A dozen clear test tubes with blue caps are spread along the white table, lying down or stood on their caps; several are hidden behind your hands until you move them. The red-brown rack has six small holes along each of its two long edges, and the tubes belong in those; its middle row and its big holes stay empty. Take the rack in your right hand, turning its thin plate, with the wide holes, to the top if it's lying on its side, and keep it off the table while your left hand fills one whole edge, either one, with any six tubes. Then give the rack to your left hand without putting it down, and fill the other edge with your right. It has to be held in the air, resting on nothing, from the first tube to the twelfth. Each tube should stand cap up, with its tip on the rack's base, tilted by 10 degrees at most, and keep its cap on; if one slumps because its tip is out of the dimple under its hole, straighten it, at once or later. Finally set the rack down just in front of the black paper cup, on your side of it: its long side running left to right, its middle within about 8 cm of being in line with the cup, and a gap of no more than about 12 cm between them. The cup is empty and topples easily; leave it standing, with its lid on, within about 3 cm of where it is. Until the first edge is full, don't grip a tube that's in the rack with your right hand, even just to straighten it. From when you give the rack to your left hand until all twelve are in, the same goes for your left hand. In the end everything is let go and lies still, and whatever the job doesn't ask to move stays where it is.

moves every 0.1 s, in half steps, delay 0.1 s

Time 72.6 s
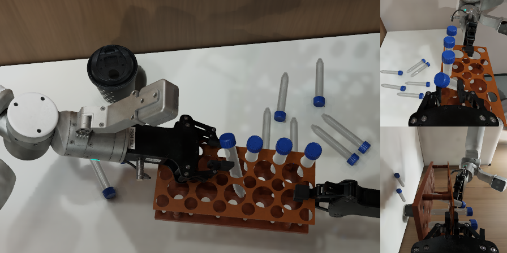C565 R534682314401500514500400500004e632671234 L512679327594535501501499400025e413643256

L448500501
L445490507488494503500
L457478507476488504500
L479460511474486506513
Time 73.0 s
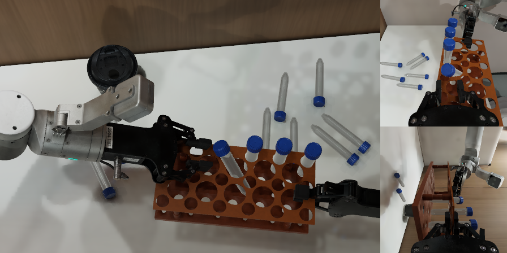C565 R534682314401500514500400500004e632671234 L503679327593536501504493400025e411642254

L491456513471486508513
L507466510480490505508
L514482507488494503500
L514492503488494503500
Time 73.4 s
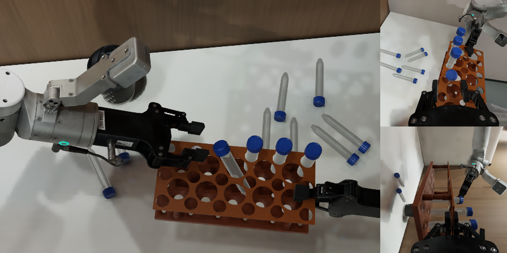C565 R534682314401500514500400500004e632671234 L502673329592540502513475404037e411638254

L514492505488494501500
L514492503490496501500
L510492503494498502500
L504492502
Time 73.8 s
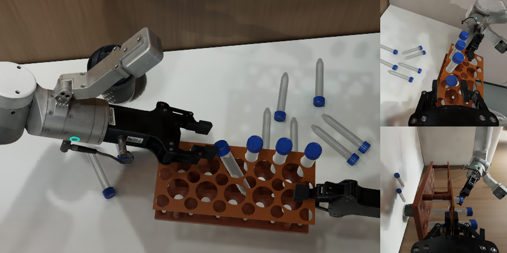C565 R534682314401500514500400500004e632671234 L505672330591542502517468407037e413637256

L500494502
L500496500
L502496500
hold
hold
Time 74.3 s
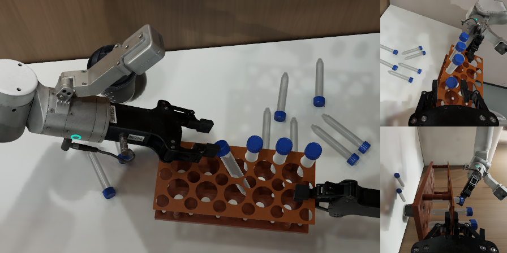C565 R534682314401500514500400500004e632671234 L505671330591542502517468407037e412636255

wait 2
L494492498510500499500
L488486493522500497500
L483492491524500498500
L485500489520500499500
L487506489516500499500
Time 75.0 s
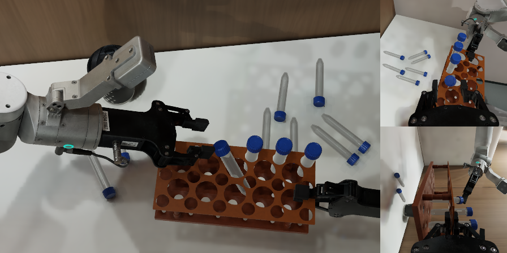C565 R534682314401500514500400500004e632671234 L503670329591540508517482403037e408636252

L491504491510502499500
L498510494510502499500
L504512494516500497500
L506516494516500497500
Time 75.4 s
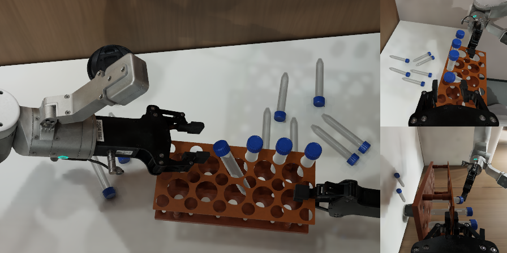C565 R534682314401500514500400500004e632671234 L502671328592538512516492402037e405637249

L502512494508502499500
L500506496
hold
hold
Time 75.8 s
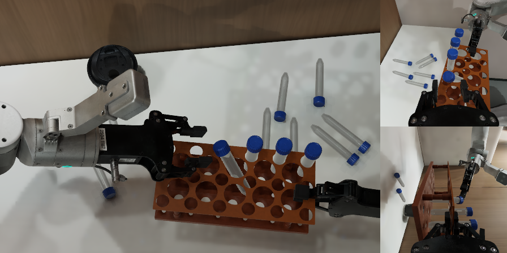C565 R534682314401500514500400500004e632671234 L503672327592537513515495401037e404639249

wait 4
L502502502486496497500
L504504502472492494500
L508506503468492494500
L508504503468492492500
L508504501466492492500
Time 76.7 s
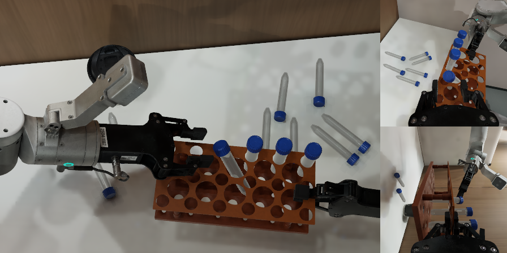C565 R534682314401500514500400500004e632671234 L504673327593535510520474406037e406640250

L508504501466492494500
L510504503466492494500
L508502503468492492500
L514506503478494495500
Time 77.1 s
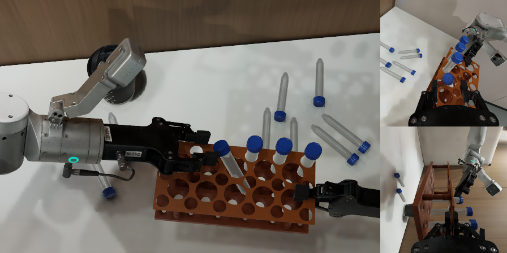C565 R534682314401500514500400500004e632671234 L505674327594532507523450416037e408641252

L522510503486496497500
L526508502492498499500
L524508502
L516504501500500500463e506514504
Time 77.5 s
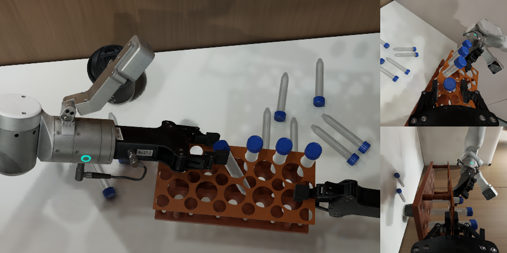C565 R534682314401500514500400500004e632671234 L509675328595532507525445420037e409643253

L506502500500500500463e502512502
L502500500500500500475
L500502500500500500480
L500502500500500500480
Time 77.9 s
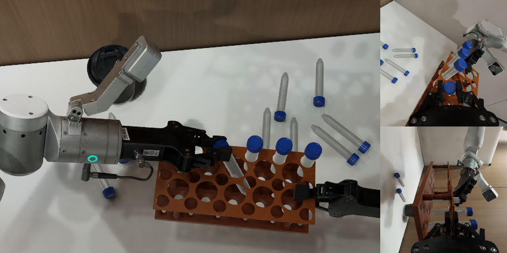C565 R534682314401500514500400500004e632671234 L510675328595532507524445420020e410643254

L500502500500500500480
L498488504502502502490
L497476510506502504490
L499468510513502511490
L502468504517504517490
L504468498519506519490
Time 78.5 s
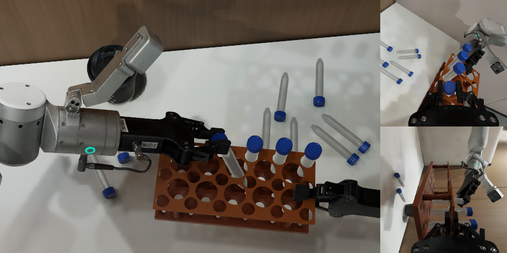C565 R534682314401500514500400500004e632671234 L509672330593536508526451417020e410640254

L504468498521506519490
L504468496521506517490
L506468494521506517490
L509470491519506519490
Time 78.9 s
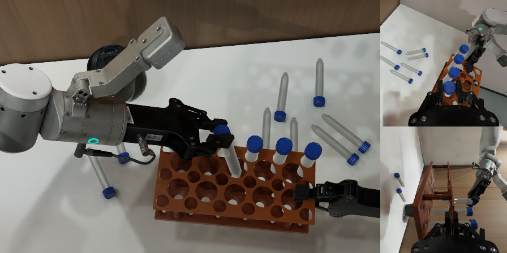C565 R534682314401500514500400500004e632671234 L510666329588547511528468410020e411633254

L513468489519506519490
L515468487521506519490
L515470485521506519490
L511472489521506517490
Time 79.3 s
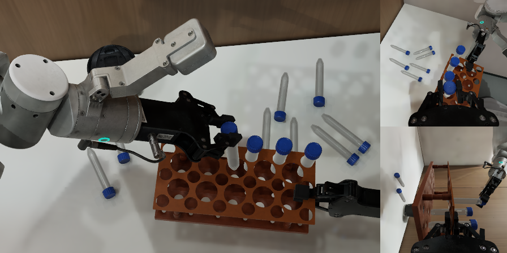C565 R534682314401500514500400500004e632671234 L512660328581557515528485405020e412627253

L508472493521506517490e508476497
L502482500513504513490
L500486504506504504490
L491494509504502504490
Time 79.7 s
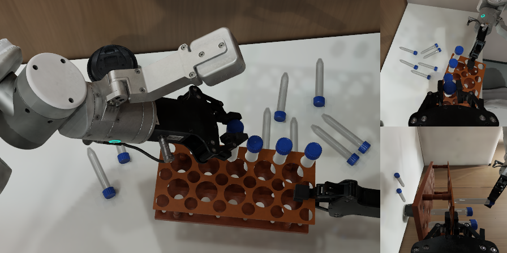C565 R534682314401500514500400500004e632671234 L513656327575563519526498403020e413622252

L491496513
L493494512504500502490
L495496508
hold
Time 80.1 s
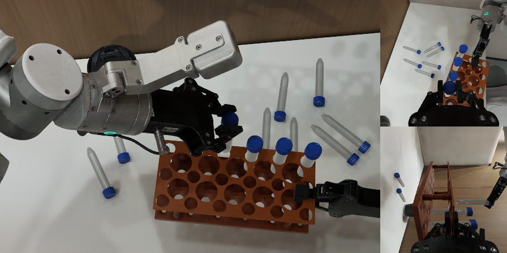C565 R534682314401500514500400500004e632671234 L511655329574564520526501403020e414621252

hold
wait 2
L500508500500502498490
L498518500500500496490
L496532502
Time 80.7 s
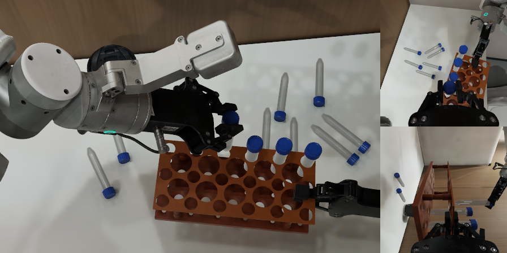C565 R534682314401500514500400500004e632671234 L511656329575563521525502403020e414622252

L498540498
L500542498
L500540498
L500528498
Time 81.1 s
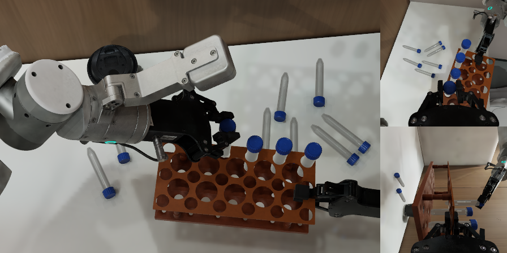C565 R534682314401500514500400500004e632671234 L511663329575563521526501403020e412625252

L498524498
L498522498
L498522498
L500516498
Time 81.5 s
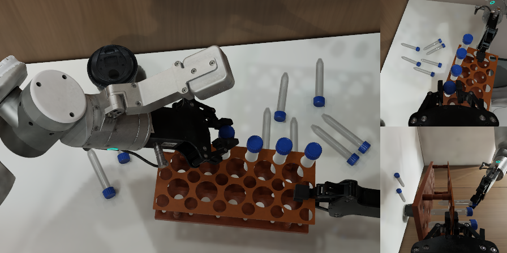C565 R534682314401500514500400500004e632671234 L511667329575563520525501403020e412627253

L500516500
L500518500
L500520498
L500514498
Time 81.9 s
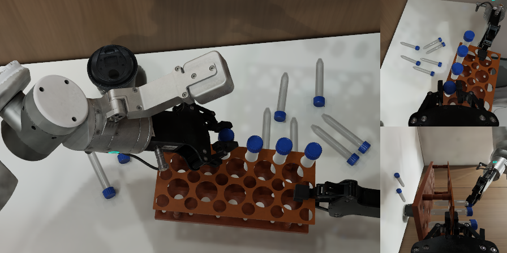C565 R534682314401500514500400500004e632671234 L511669329575563521526501403020e412628253

L498508498500500500514
L498504500500500500512
L500502500500500500510
L500502498
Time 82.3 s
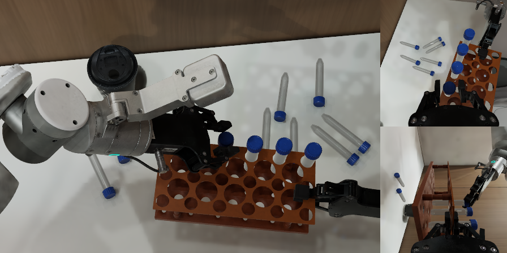C565 R534682314401500514500400500004e632671234 L511670329575563521525501403030e411628253

hold
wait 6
L472500494
L447500487
L431496486505512508500
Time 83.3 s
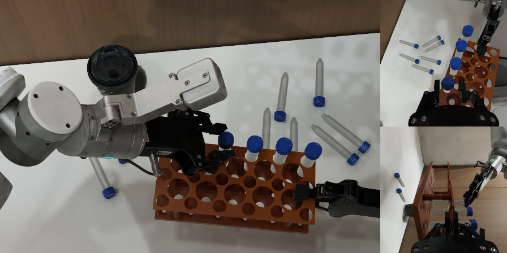C565 R534682314401500514500400500004e632671234 L506671328575563520525501403031e409628251

L433490484509526517500
L430496496511528521500
L430508504513528521500
L435526506511528521500
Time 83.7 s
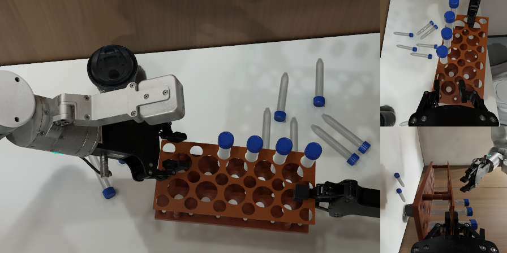C565 R534682314401500514500400500004e632671234 L492672325569571510503510401031e408625249

L441536508511528521500
L449546511511528521500
L453550513511528521500
L457558513509528521500
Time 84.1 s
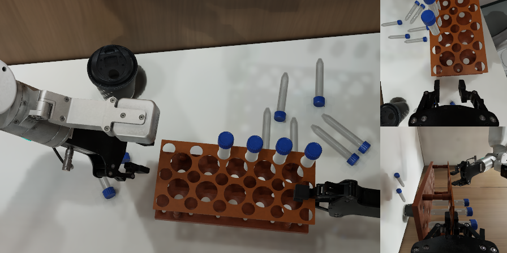C565 R534682314401500514500400500004e632671234 L481681326559581502479517404031e411625251

L461558514509528521500
L465562514509530521500
L467562514509530521500e535498524
L467564514509528521500e537496522
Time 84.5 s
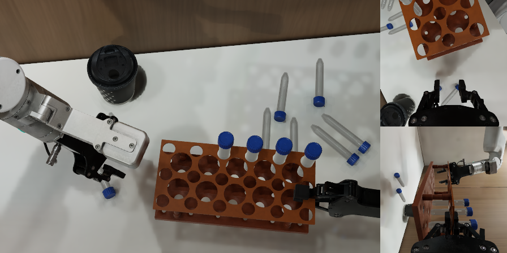C565 R534682314401500514500400500004e632671234 L473693329547588496456519412031e416627256

L467560518511528523500
L469560518513528521500
L475566514511530521500
L475566514509530521500e539506521
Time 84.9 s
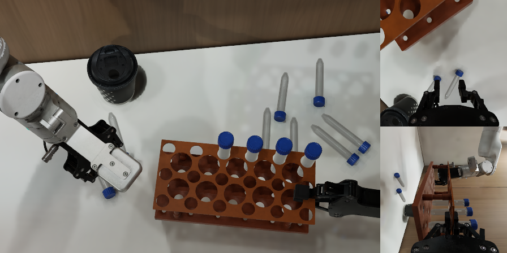C565 R534682314401500514500400500004e632671234 L466706332531595496435518426031e423628260

L479566515509528521500e541506521
L475560512509526521500
L483550511507522516500
L487542509507518512500
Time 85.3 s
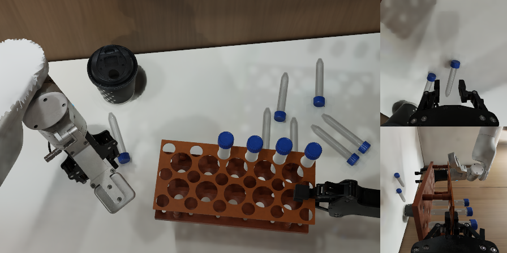C565 R534682314401500514500400500004e632671234 L463717335519598497421513440031e429630263

L494524506503510508500
L496518502502508506500
L496520504504510506500
L494522504504508506500
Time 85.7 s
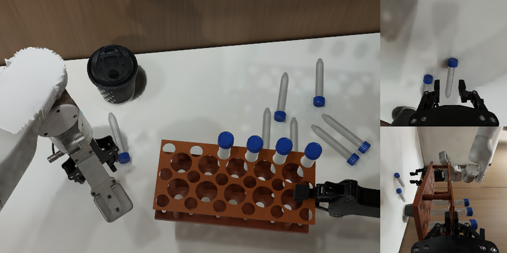C565 R534682314401500514500400500004e632671234 L461723336513599499416511447031e431632265

L498518502502508506500
L500516500502508506500
L498514502502506504500
L496514502502506504500
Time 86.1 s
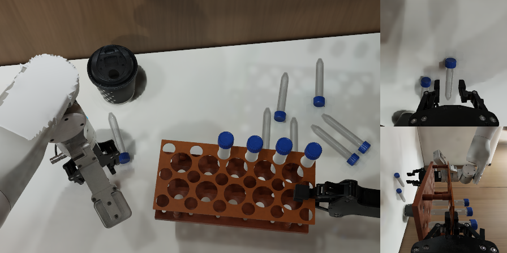C565 R534682314401500514500400500004e632671234 L460726337509600500413508452031e432633265

L498514502502506504500
L500508502e496512500
Le494510500
hold
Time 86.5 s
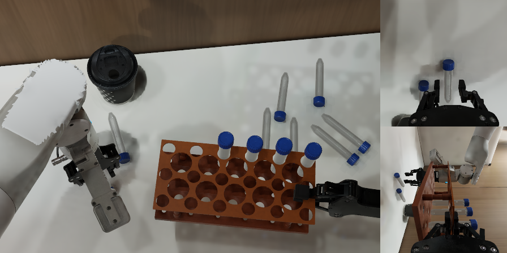C565 R534682314401500514500400500004e632671234 L460729336507600500411506455031e433635265

L498498502
L498498502
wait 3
L500512502
L500526504
L502538500500502500500
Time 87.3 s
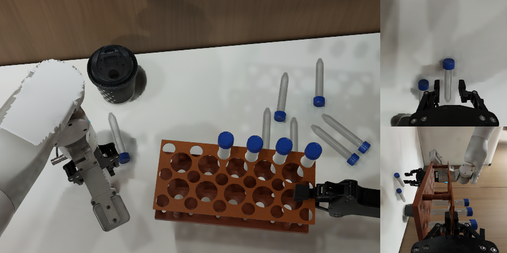C565 R534682314401500514500400500004e632671234 L460730337507600501411507455031e433636266

L502540496
L502532496
L502526496
L502516498500502500469
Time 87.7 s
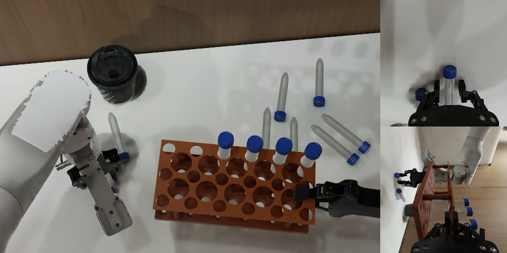C565 R534682314401500514500400500004e632671234 L460736337507600501411507455031e434640266

L500508498500502500469
L500502498498500500481
L500502498498500500488
L502504498500500500488
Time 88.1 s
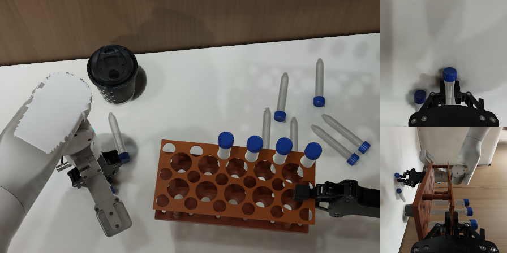C565 R534682314401500514500400500004e632671234 L460737337507600501411507456013e434641266

L502504496500500500488
L500488498
L500474498
L500448502e484478493
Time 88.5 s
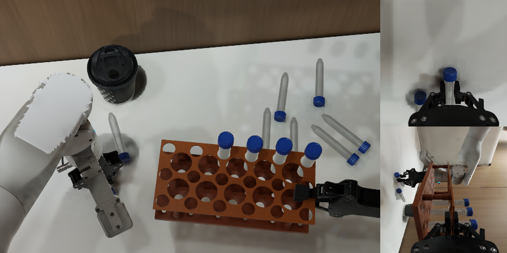C565 R534682314401500514500400500004e632671234 L460735337507600500411506456013e434639266

L502432502e485470491
L504454506
L502482504
hold
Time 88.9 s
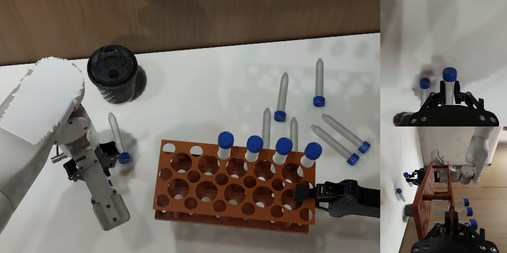C565 R534682314401500514500400500004e632671234 L460727337507600501411507456013e432636265

hold
L502496502
L502496502
hold
hold
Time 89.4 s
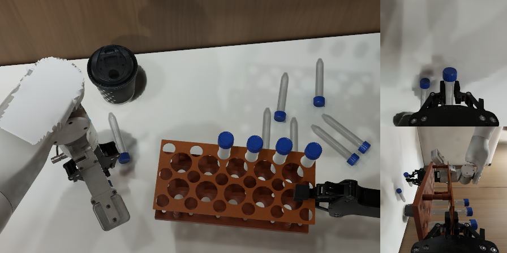C565 R534682314401500514500400500004e632671234 L460727337507600501411507456013e430635265

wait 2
L504476500499490488490
L506452498497480478490
L504438500498476474490
L510440499496476472490
L512440497496478470490
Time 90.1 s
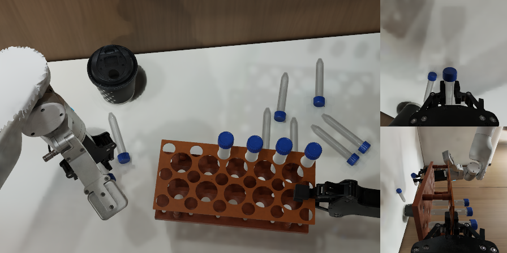C565 R534682314401500514500400500004e632671234 L463716336525597500422521442013e425632262

L514442497496480470490e473476482
L516442495494480470490e477478483
L512444495494480472490
L512446493492482471490
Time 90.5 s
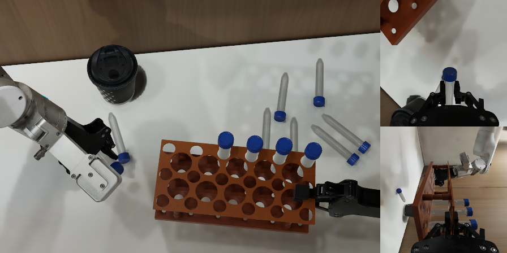C565 R534682314401500514500400500004e632671234 L467704335547588502438534429013e419629258

L518444493492484469490
L520444493492484467490
L520446493490484467490
L522448493488484469490e483494487
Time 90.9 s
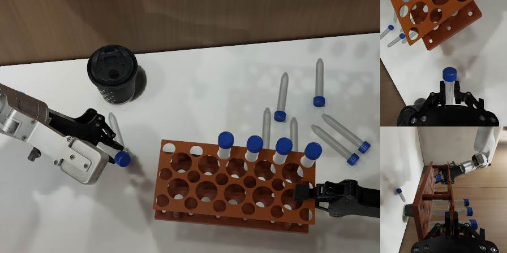C565 R534682314401500514500400500004e632671234 L472692334566575503456542421013e413629254

L523450491488484469490e485494487
L519450491488486471490
L521450491486486469490
L527452492484488469490
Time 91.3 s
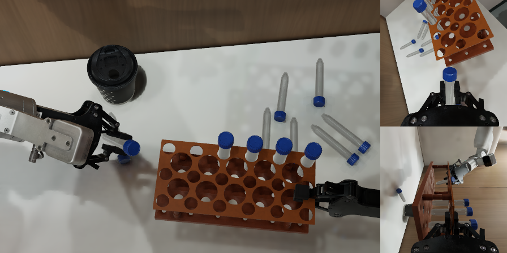C565 R534682314401500514500400500004e632671234 L476681332580560504473542414013e410629252

L527456492484488469490
L529456492484488469490
L529456492482488469490
L531458492482490471490
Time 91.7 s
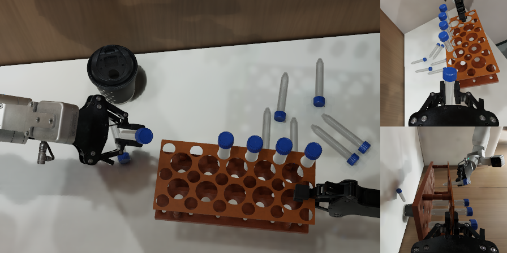C565 R534682314401500514500400500004e632671234 L482671331591541506490536407013e406631249

L533462492482490471490
L536466494480490471490
L538470494478490471490
L540480495480490475490
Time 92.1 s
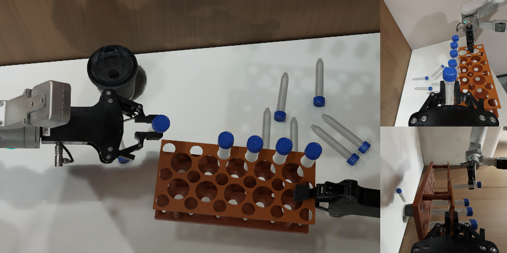C565 R534682314401500514500400500004e632671234 L491661330598519510506521402013e404634248

L536490496483492479490
L530496496485494483490
L516502497491496491490
L512506499492498494490
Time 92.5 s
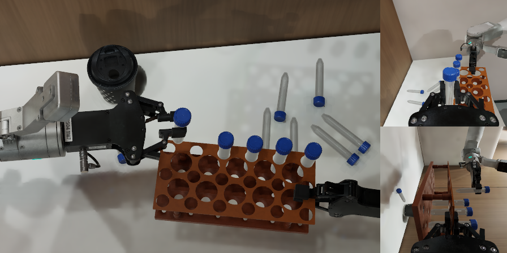C565 R534682314401500514500400500004e632671234 L497658329599509513512511401013e403636247

L514508503493496492490
L516512503493496492490
L516510501493498492490
L516508501493498492490
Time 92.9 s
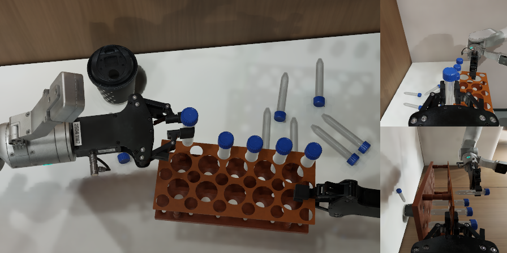C565 R534682314401500514500400500004e632671234 L499659330599503515515504401013e404638248

L516510501492498494490
L512510499494498494490
L506506498
L502504500
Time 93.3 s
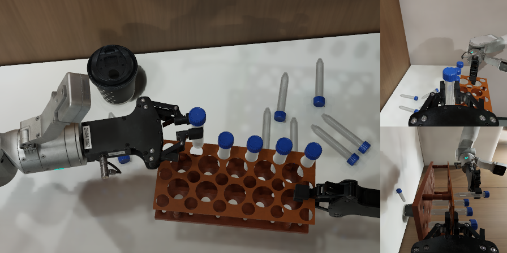C565 R534682314401500514500400500004e632671234 L502660330599500516516500401013e404640248

hold
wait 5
L498510502502500504490
L496518502504500506490
L498530500
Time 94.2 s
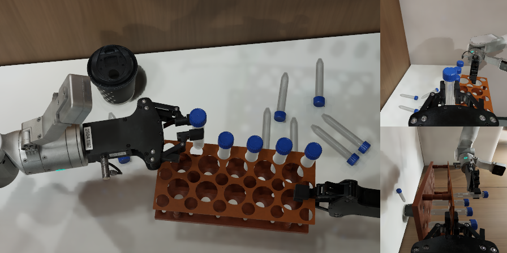C565 R534682314401500514500400500004e632671234 L501662330599501516516501401013e404641249

L500538500
L500546498
L500542498
L500530500
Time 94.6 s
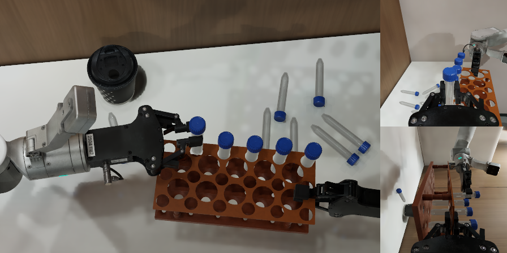C565 R534682314401500514500400500004e632671234 L501668330599501517517502401013e405643249

L500524500
L498522498
L498524496
L500520498
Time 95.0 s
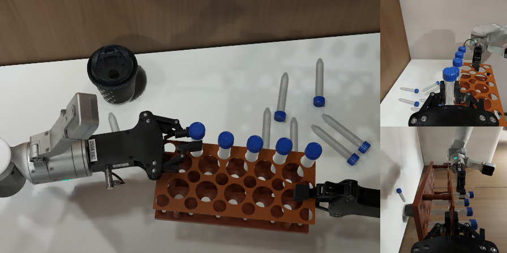C565 R534682314401500514500400500004e632671234 L501672330599501517517502401013e406645250

L500518498
L500518498
L500520498
L500514498500500502514
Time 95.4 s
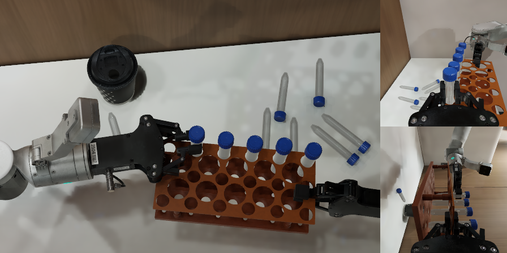C565 R534682314401500514500400500004e632671234 L501675330599501517517502401013e406646251

L500508498500500502514
L500504498500500502511
L500504496
L498502496
